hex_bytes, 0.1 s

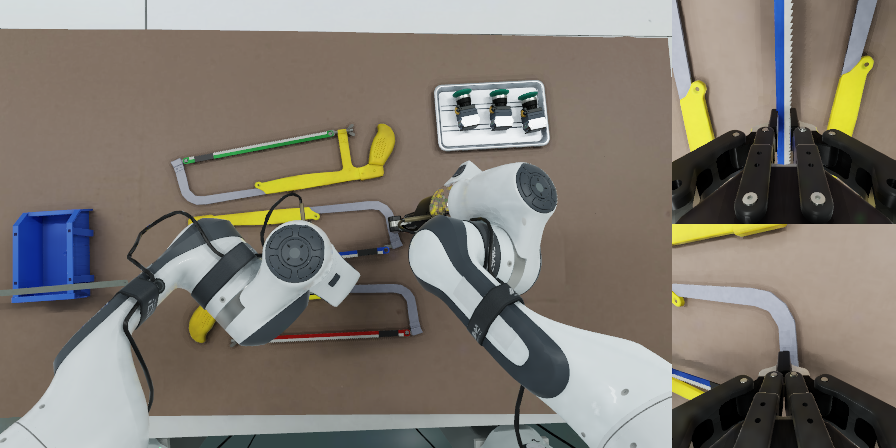R 138 856 71, -38 92 -7, 91 39 12, 1. L -36 844 8, 1 100 -2, 12 -2 -99, 13. Camera 889, 2 100 9, 100 -2 0

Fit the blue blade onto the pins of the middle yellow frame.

800800800800800800FEE7FD7FC7FC800800800FFF
